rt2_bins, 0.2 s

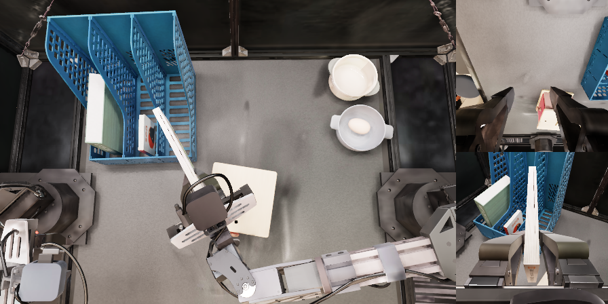R 61 75 254, 77 45 -44, 49 -87 -4, 15. L -86 304 238, 0 -32 -95, 100 0 0, 46. Camera 15 -5 788, 17 3 -99, 0 -100 -3

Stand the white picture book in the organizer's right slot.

0 124 131 116 127 115 114 255 128 128 128 128 128 128 73
